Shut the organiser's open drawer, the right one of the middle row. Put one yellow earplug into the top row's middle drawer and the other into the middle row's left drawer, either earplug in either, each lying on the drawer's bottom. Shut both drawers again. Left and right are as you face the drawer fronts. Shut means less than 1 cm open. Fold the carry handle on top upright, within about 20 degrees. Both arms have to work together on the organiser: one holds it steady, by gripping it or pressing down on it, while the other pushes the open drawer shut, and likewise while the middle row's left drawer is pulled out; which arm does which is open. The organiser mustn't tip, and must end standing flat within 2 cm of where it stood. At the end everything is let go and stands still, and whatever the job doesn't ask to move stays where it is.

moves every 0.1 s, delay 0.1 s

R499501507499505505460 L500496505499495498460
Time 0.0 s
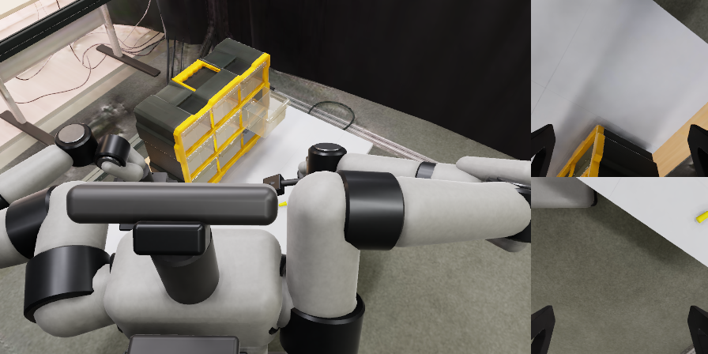C552 R521692377501600500501500600089e575605323 L430692378501600501400501500089e369634319

R500502514499511509460 L502491510498490495460
R500504522498517513460 L503486517497482492471e497478504
R500508522496521516460 L503481521497478489492e496472505
R499507528497523518470e501509505 L500477525496475489500
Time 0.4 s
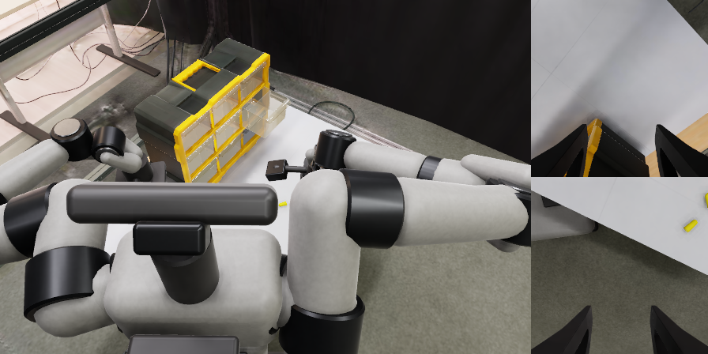C552 R520692386483599501523503597023e576608324 L432688383512599497403511478045e369630320

R497508527496523520486e500510505 L501477527495473488500
R496505530497523520500 L503477527495473487500
R495503533498523520500 L502476527495473488500e499481502
R495507528497523520500 L502477528495472488500e499481502
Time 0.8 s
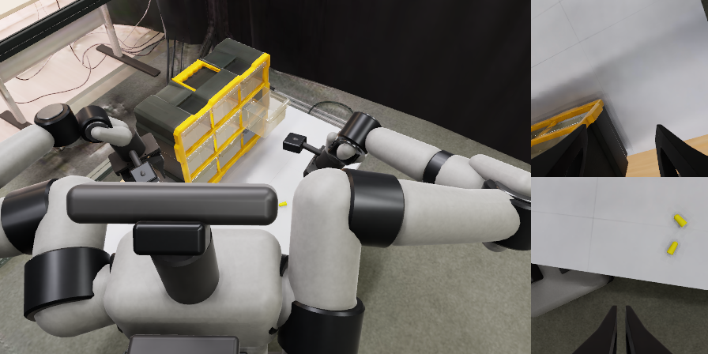C552 R519694398457590507551518584005e576614326 L433679394530595496422522441045e368624321

R496507529497523520500 L501475528496472488500
R496505531497524520500 L502478528496472487500
R496505532497524520500 L502480528495472488500
R495505531497523520500 L502482528495473488500
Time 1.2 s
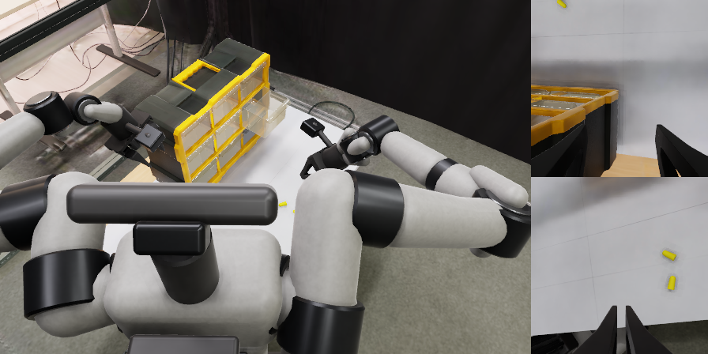C552 R518695409440577520567535566005e576621327 L433672403544590502452526416045e368619322

R496505531497523520500 L504482528496473487500
R497505532497524521500 L504484531496472487500
R497505532497524521500 L504485534496473487500
R497505531497524520500 L505488536496473487500
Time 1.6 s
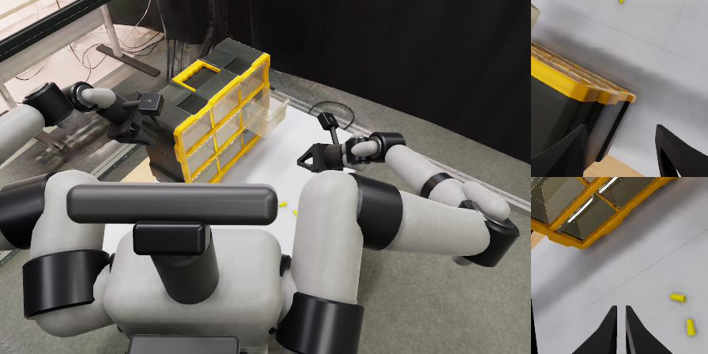C552 R516697421429559539571558540005e574631329 L433666414555582515493523403045e369621324

R497504532497524520500 L506491536496473487500
R497504532498524520500 L507496535495473486500
R498505532498524520500 L507498535495473486500
R497506531497524520500 L506499532496475487500
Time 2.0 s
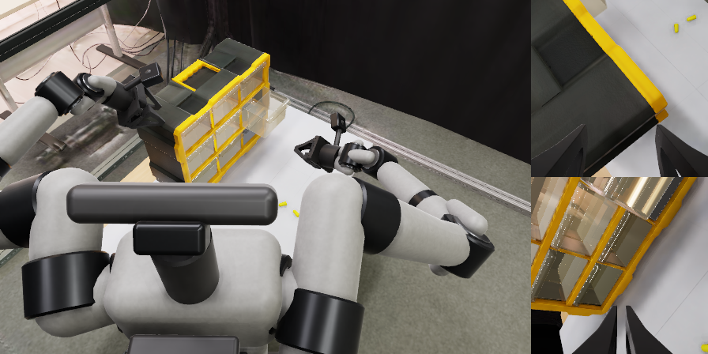C552 R515699434432540561560578515005e570642329 L434664429558574533535513407045e373630330

R498505532496524520500 L507497529497478488500
R498504532497524521500 L505497523497483491500
R498503533498524521500 L503497518498487493500
R498506530497523520500 L502496510500493496500
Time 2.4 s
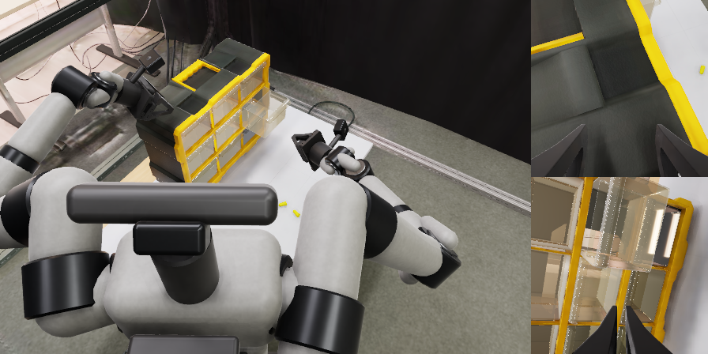C552 R515700447447525581537593495005e562655331 L436665438557569545561501421045e379639337

R497505528497522519500 L501497504501497499500
R498503524498518516500
R498502520498515513500
R501501512498509507500e481514502
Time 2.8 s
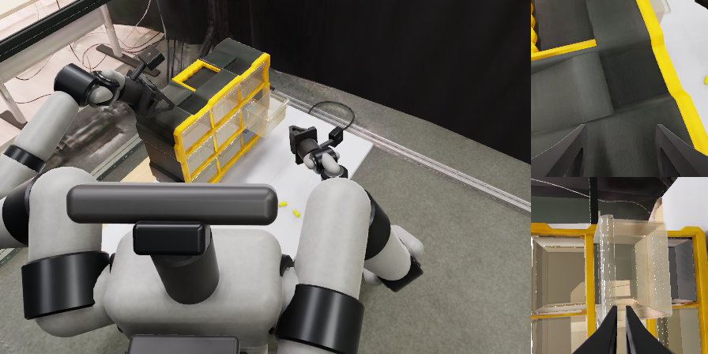C552 R514702458468517593509598485005e551665333 L436665440556568547564500423045e381640338

R501500505499503503500e490508500
hold
hold
hold
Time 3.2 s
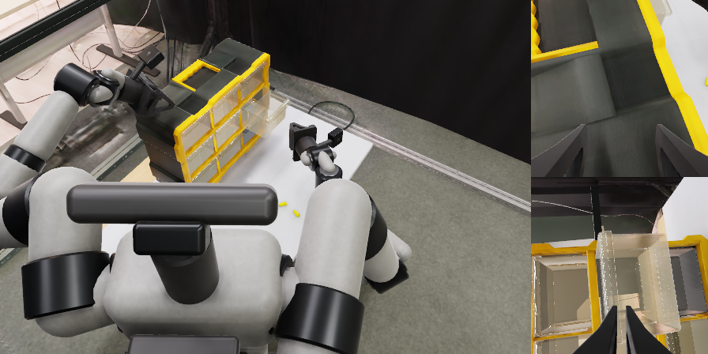C552 R514702459471517594505599484005e547667334 L436664440556568548565500424045e381641338

hold
L501507499500501499500
L501514499
L501520498499502500500
L500519498
Re494506497 L497517499
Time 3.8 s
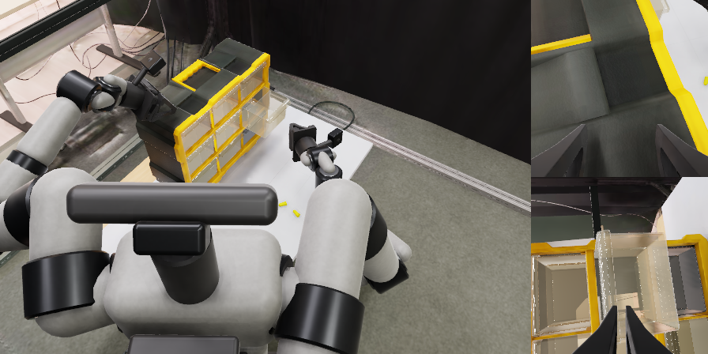C552 R514702459471517594506598484005e547667334 L437669440558567547563499423045e381643337

Re494507497 L496516498
R493501504 L495515497
R484500508500501500500 L495517496
R477500512 L495517495
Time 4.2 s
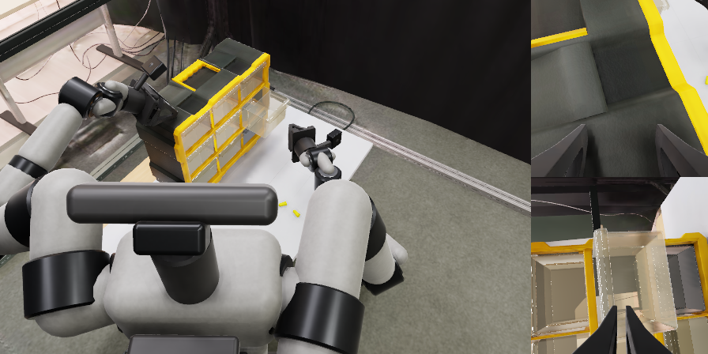C552 R513704460471518594505598483005e545669334 L437670440559566548563500422045e381644336

R476496516501502500500 L496516496
R477494518 L496516495
R477495518 L496516495
R477494518 L496516496
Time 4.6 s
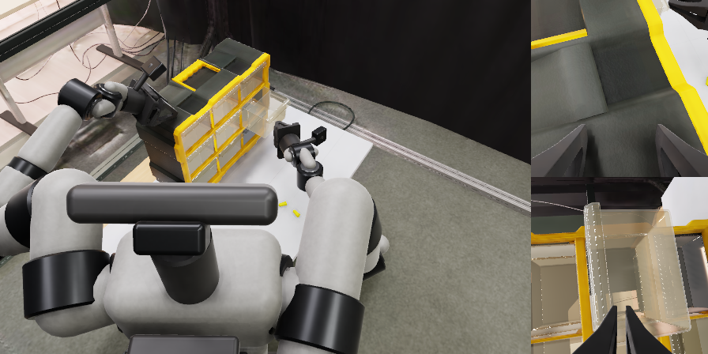C552 R503705465472519594505598482005e537668340 L437670440559565548563501422046e381644336

R477492518 L496516495
R475491519 L496516495
R474491519 L496516495
R476490518 L496516495
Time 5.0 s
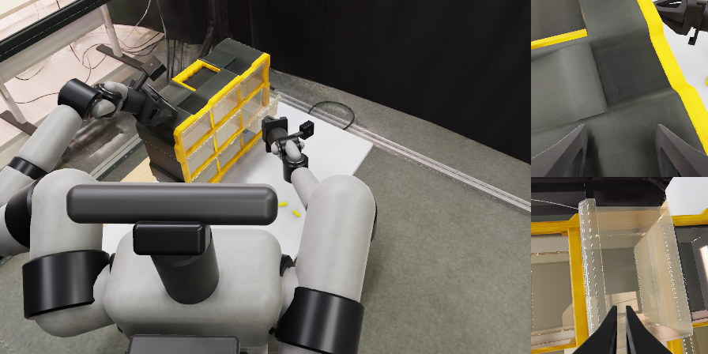C552 R494705472473519594505598481005e528664348 L437670440559565548563501422046e381644336

R478490516 L496516495
R483490513 L496516495
R487490511 L496516495
R489492509 L496516495
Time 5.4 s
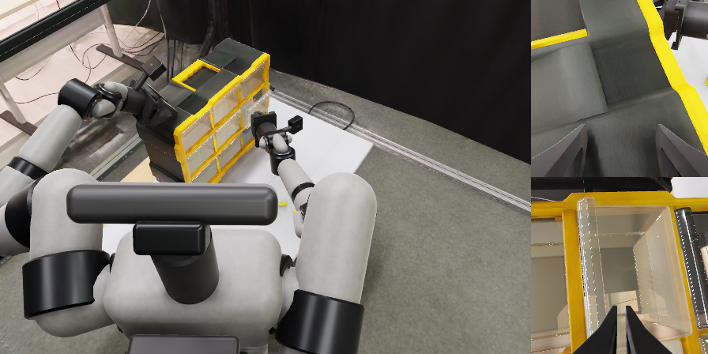C552 R488705476473520594506598481005e521659354 L437670440559565548563501422046e381644336

R488491509 L496516495
R491491507 L496516495
R495491505 L496516495
R497493503 L496516495
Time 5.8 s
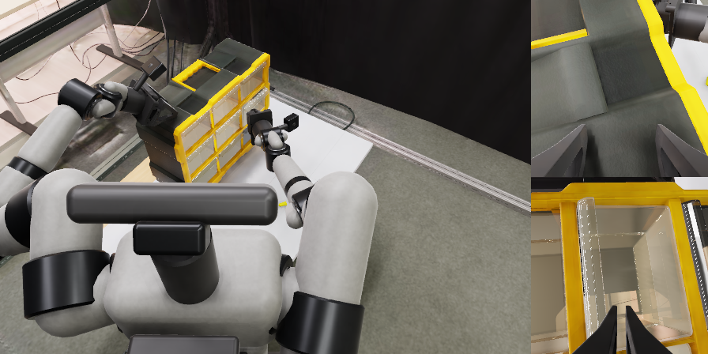C552 R486705477473520594506598481005e518656356 L437670440559565548563501422046e381644336

R497493503 L496516495
R498493503 L496516495
R497493503 L496516495
R498494502 L496516495
R498494502 L496516495
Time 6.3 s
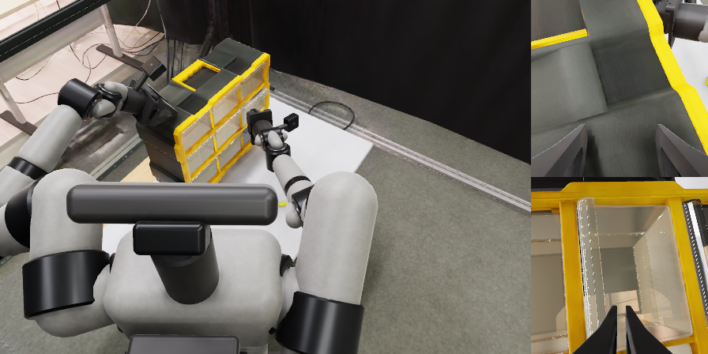C552 R486705477473520594506598481005e519657356 L437670440559565548563501422046e381644336

R503491493504498503540 L496516495
R507488484507495505540 L496516495
R504479476512491508532 L496516496
R503491467511490510512 L496516496497500501500
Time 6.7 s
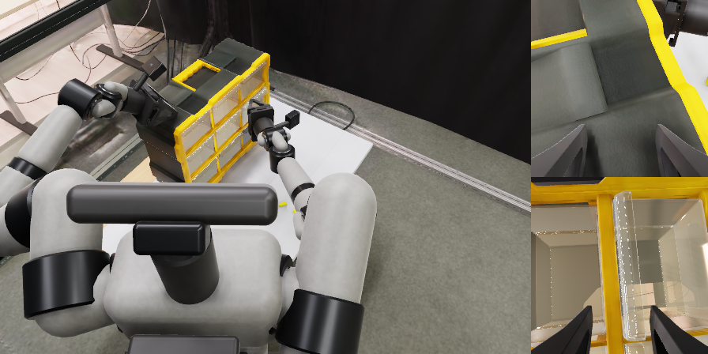C552 R485692475465502594498600497047e525663350 L437670440559565548563501422046e381644336

R498496459512488512500 L495516496497499501500
R491491457515485514500 L495516496497499501500
R486482462516485515500 L496516496497500501500
R487481468514487513500 L496516495497500501500
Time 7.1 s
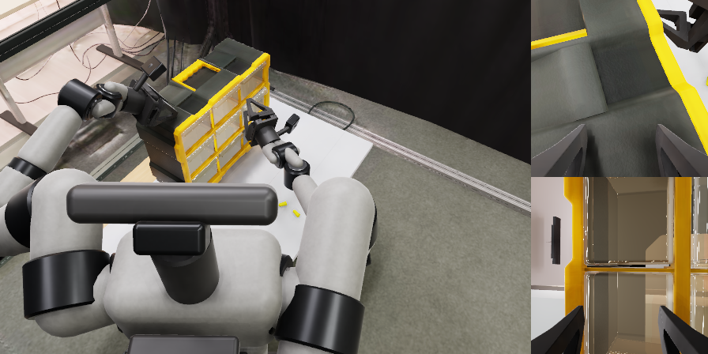C552 R481684459450472582476595518049e533669341 L437670440559565548563501422046e381644335

R490486476511490510500 L495516496497499501500
R493494481507492506500 L495516496497499502500
R497504489502496502500 L496516496497499501500
R500512495 L496516495497499501500
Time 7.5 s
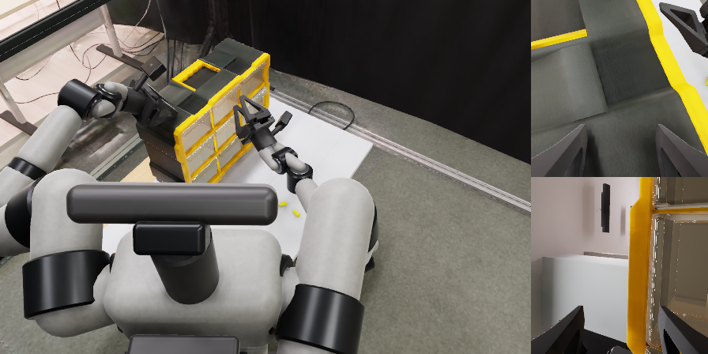C552 R477674453446454570462588529049e534669340 L437670440559565548562501422046e381644335

R502514497497500498500 L496516495497500501500
R502514497497500498500 L496516495497500501500
R501513497497500498500 L495516496497499501500
R501513498497500498500 L495516496497499502500
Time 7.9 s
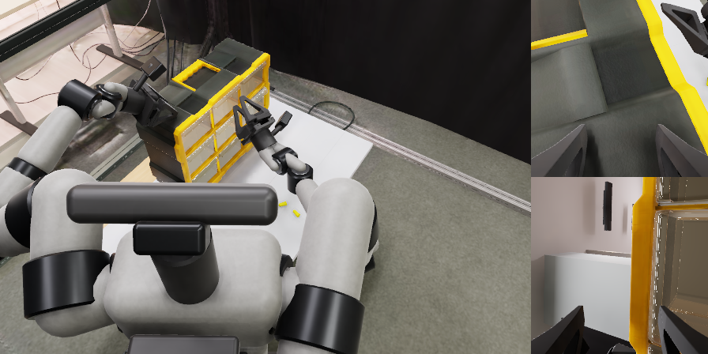C552 R477675453446454570462588529049e534669340 L437670440559565548563501422046e381645335

R501510499 L496516496497499501500
R501506499 L496516495496500501500
R500505499 L496516495496500501500
R500502500 L495516496497499502500
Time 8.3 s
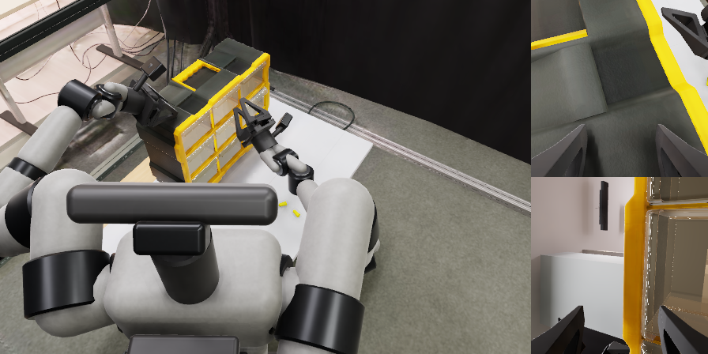C552 R478676452445456571463589527049e534669340 L437670440559565548563501422046e381645335

L495516496497499502500
L496516496497499501500
L496516495496500501500
R493500505 L496516495496500501500
R486500509 L495516496497499502500
R481497510 L495516496497499502500
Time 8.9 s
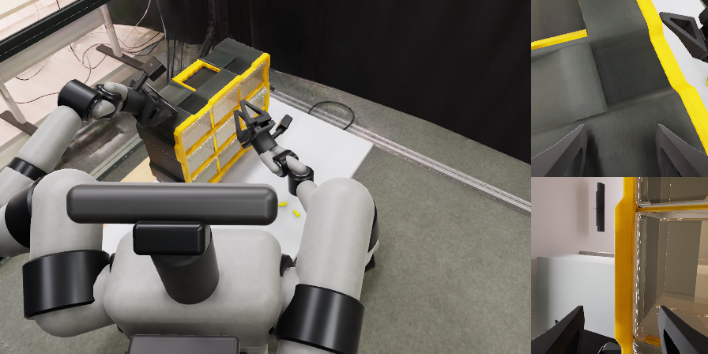C552 R476681453445458572464590524049e533669341 L437670440559565548563501422046e381645335

R481490512 L496516496497499501500
R485487511 L496516495497500501500
R487488509 L496516495496500501500
R492485506 L496516496497499501500
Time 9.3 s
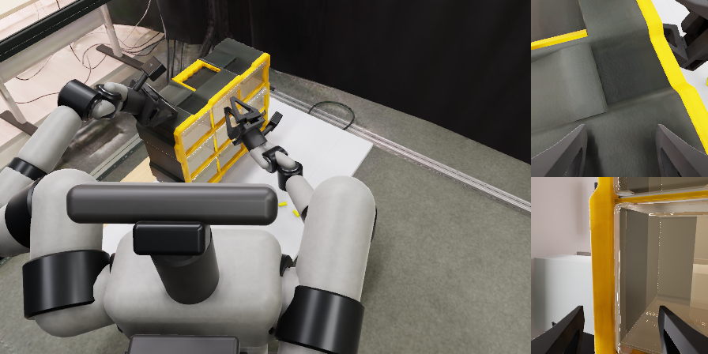C552 R470678457445458572464590525049e528667345 L437670440559565548563501422046e381645335

R497481503 L495516496497499502500
R499486501 L496516495496500501500
R500491500 L496516495496500501500
R507497495 L495516496497499502500
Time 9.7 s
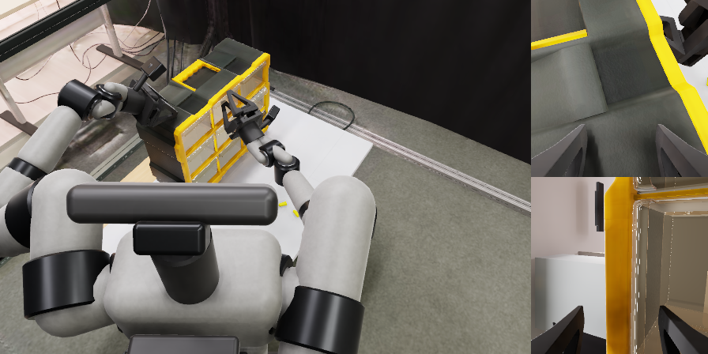C552 R469675458445457572464590526049e529667345 L437670440559565548563501422046e381645335

R514497490 L495516496497499502500
R523498487 L495516496497499501500
R526500484 L496516496497500501500
R527500483 L496516496497499501500
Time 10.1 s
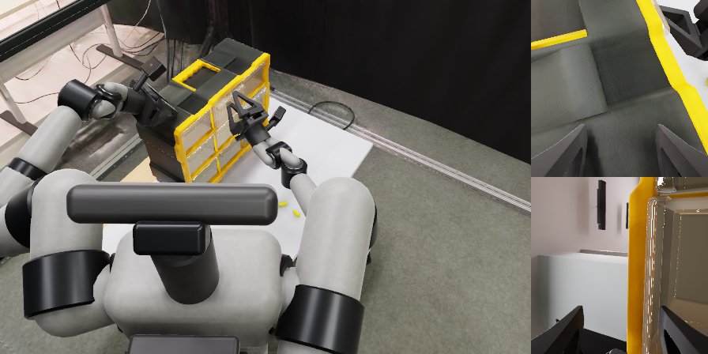C552 R475673453444457571464589526050e534669340 L437670440559564548562501422046e381645335

R527500484 L495516496497499501500
R527500484 L496516495496499501500
R527499483 L496516495496499501500
R524499485 L496516495496499501500
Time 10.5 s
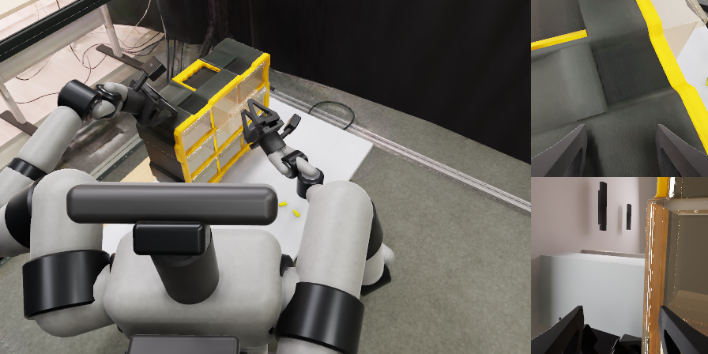C552 R485673446445457571464589526050e542671333 L437670440559564548562501422046e381645335

R521499487 L496516495496499501500
R512506493e500506490 L496516495496499501500
R505513497e492507497 L496516495496499501500
R507514493 L496516495496499501500
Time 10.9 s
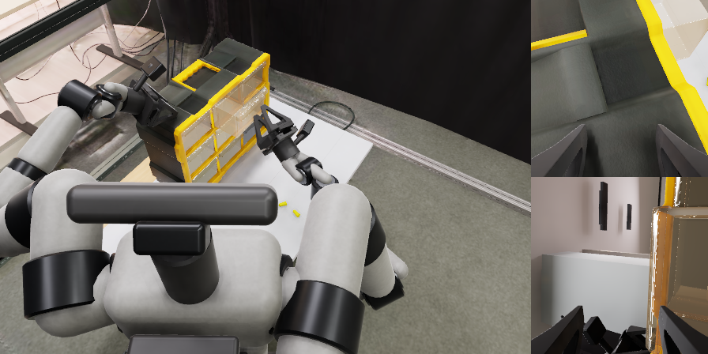C552 R491675443445457571465590527050e546672328 L437670440559564548562501422046e381645335

R513510486 L496516495496499501500
R507519474 L496516495496499501500
R495527463 L496516495496499501500
R478537456 L496516495496499501500
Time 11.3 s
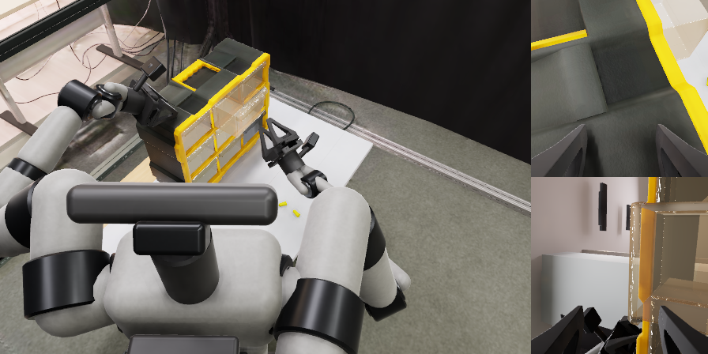C552 R493683434445456571464589527050e545676321 L437670440559564548562501422046e381645335

R471542454 L496516495496499501500
R462536467 L496516495496499501500
R454530479 L496516495496499501500
R448514502 L496516495496499501500
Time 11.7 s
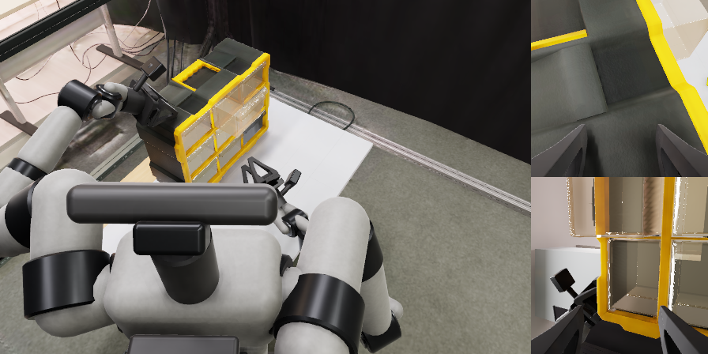C552 R480700420444458572465590525050e541680313 L437670440559564548562501422046e381645335

R450501521502501502500 L496516495496499501500
R461491526503501502500 L496516495496499501500
R471487521503501502500 L496516495496499501500
R485492511 L496516495496499501500
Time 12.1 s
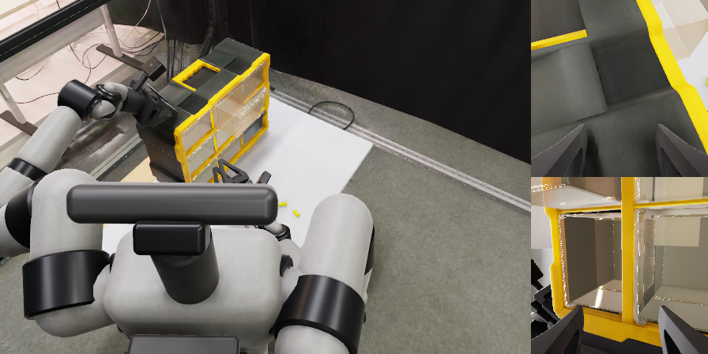C552 R462703425445458572464590525050e528683320 L437670440559564548562501422046e381645335

R495496504 L496516495496499501500
R500497501 L496516495496499501500
L496516496496499501500
R500498501 L496516495496499501500
R500498501 L496516495496499501500
L496516495496499501500
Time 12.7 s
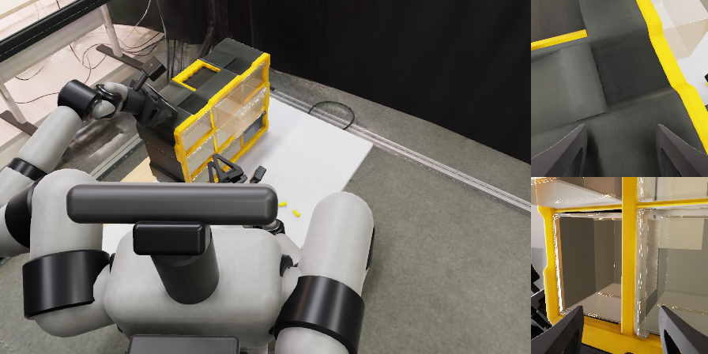C552 R460702427445457571464590526050e526682323 L437670440559564548562501422046e381645335

L496516495496499501500
L496516496496499501500
L496516495496499501500
L496516495496499501500
R494498505 L496516495496499501500
R488497510 L496516495496499501500
R484496512 L496516495496499501500
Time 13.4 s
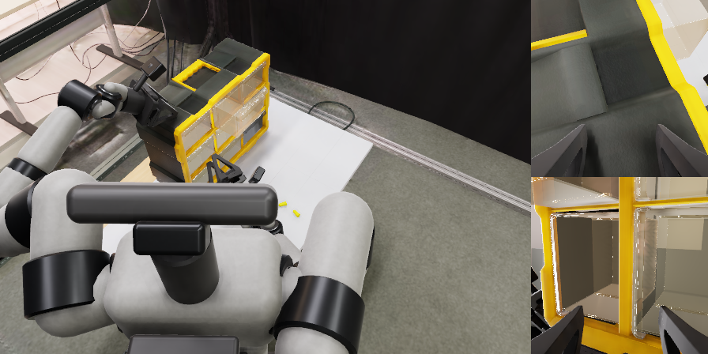C552 R458703429445457572464590525050e524682324 L437670440559564548562501422046e381645335

R483492513 L496516495496499501500
R485492510 L496516495496499501500
R487492508 L496516495496499501500
R493490504 L496516495496499501500
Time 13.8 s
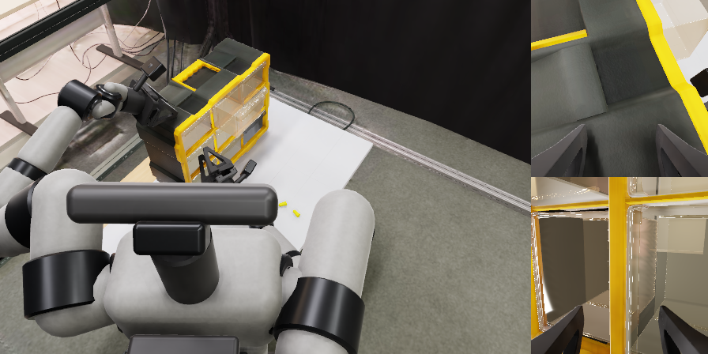C552 R452699433446456572463589527050e520681328 L437670440559564548562501422046e381645335

R497487501 L496516495496499501500
R498491500 L496516495496499501500
R499495500 L496516495496500501500
R506498495 L496516495496500501500
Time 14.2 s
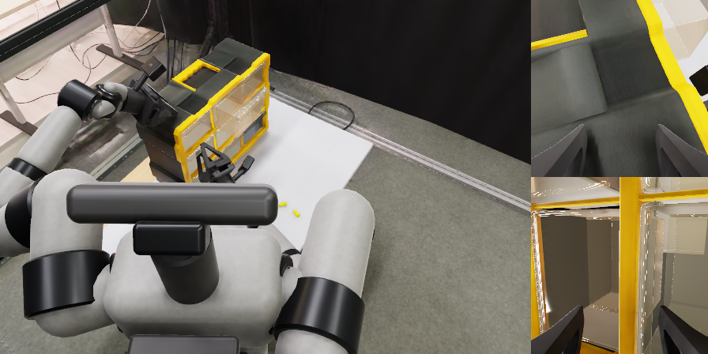C552 R452697433445457572464590526050e521681327 L437670440559565548562501422046e381645335

R513498490 L495516496497499501500
R521500485 L496516496497499501500
R525499483 L496516496497499501500
R525500482 L496516495496499501500
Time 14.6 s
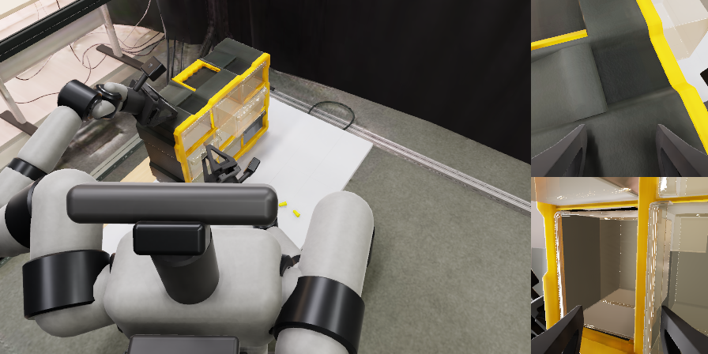C552 R458696429446457572464589527050e526682322 L437670440559565548562501422046e381645335

R525500482 L496516495496500501500
R524501482 L496516495496500501500
R524500482 L495516496497499501500
R522500483 L495516496497499501500
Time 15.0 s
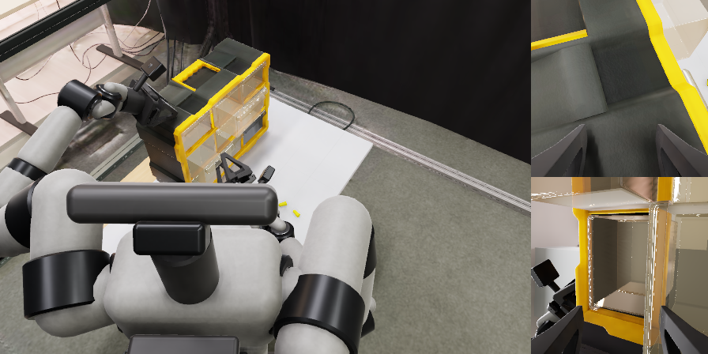C552 R468696422445457572464589527050e534683315 L437670440559565548562501422046e381645335

R520500485 L496515496497499501500
R511507491 L496516496496499501500
R504513496 L496516495496499501500
R506514495 L496516495496499501500
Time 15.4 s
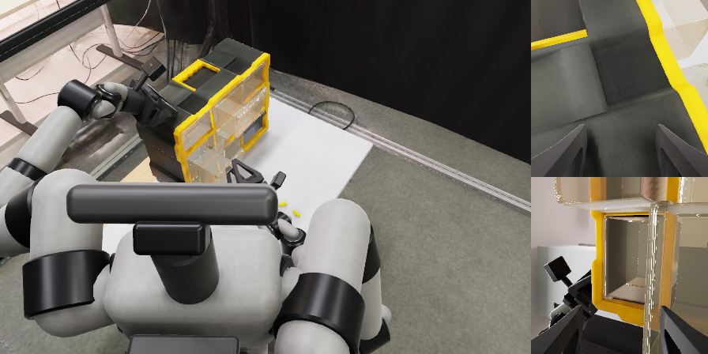C552 R473697418445456571464589527050e538682311 L437670440559565548562501422046e381645335

R510513492 L496516495496500501500
R515508490 L496516495496500501500
R517507487 L496516496497499501500
R511505490 L495516496497499501500
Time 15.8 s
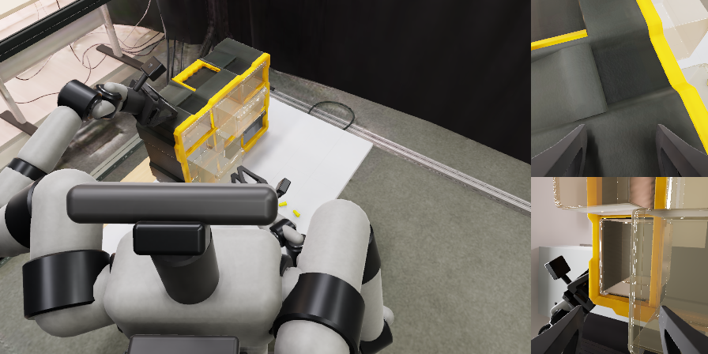C552 R477701416445456571464589527050e539682310 L437670440559565548562501422046e381645335

R504500496 L496516496496499501500
R501498499 L496516495496499501500
R501498500 L496516496496499501500
L496516495496499501500
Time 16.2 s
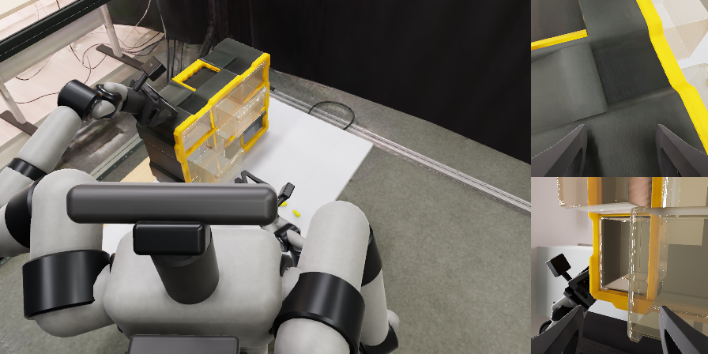C552 R479702414445457572464589527050e541682308 L437670440559565548562501422046e381645335

L496516495496499501500
L496516495496500501500
L496516495496500501500
L495516496497499501500
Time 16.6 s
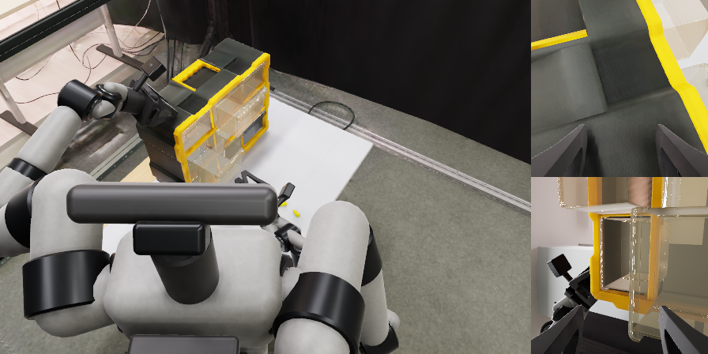C552 R479702414445457571464589526050e541682308 L437670440559565548562501422046e381645335

L495516496497499501500
R502503500504496495479 L496516496497499501500
R504505501507493491479 L496516496496499501500
R509509504511489484491 L496516495496499501500
R510509505514487481500 L496516495496499501500
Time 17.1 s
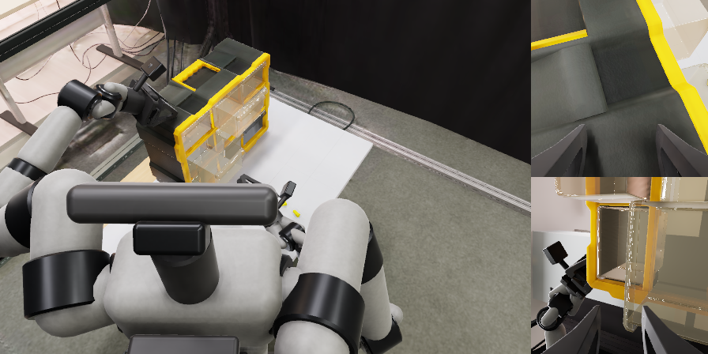C552 R480705413434457562471590531028e544679313 L437670440559565548562501422046e381645335

R512510506516486479500 L496516495496500501500
R510509505516485479500 L496516495496500501500
R510510505516484479500 L495515496497499501500
R509511504516484479500 L495516496497499501500
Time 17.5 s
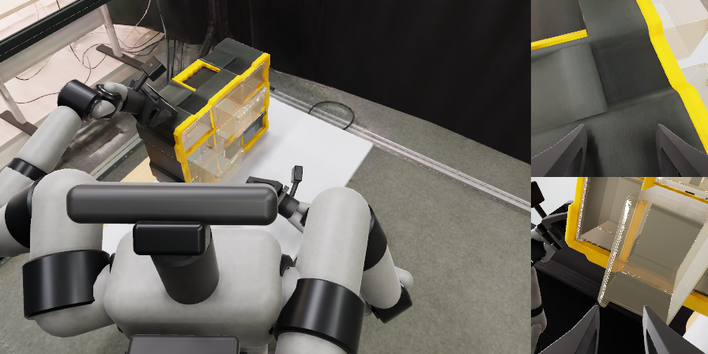C552 R485709414412470537490588547029e548671326 L437670440559565548562501422046e381645335

R509511504516484478500 L496516496497499501500
R506508505516484479500 L496516496496499501500
R507508506516484480500 L496516495496499501500
R507509505517484480500 L496516495496499501500
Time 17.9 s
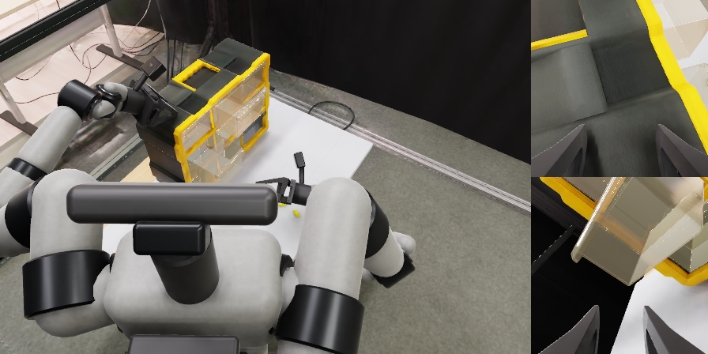C552 R489715415401492514503579562029e549663336 L437670440559565548562501422046e381645335

R507510504517484479500 L496516495496499501500
R506510504516484479500 L496516495496500501500
R507510504516484480500 L496516495496500501500
R507510504516483480500 L495515496497499501500
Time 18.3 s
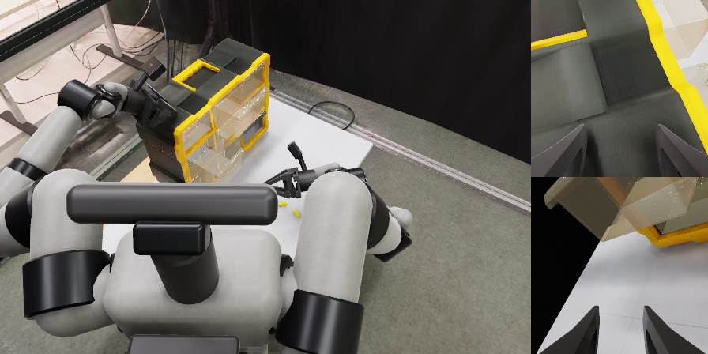C552 R494720417403522494509561579029e547656345 L437670440559565548562501422046e381645335

R507511503516483479500 L495516496497499501500
R508511504516483479500 L496516496497499501500
R509511505516484479500 L496516496496499501500
R509512506516484479500 L496516495496499501500
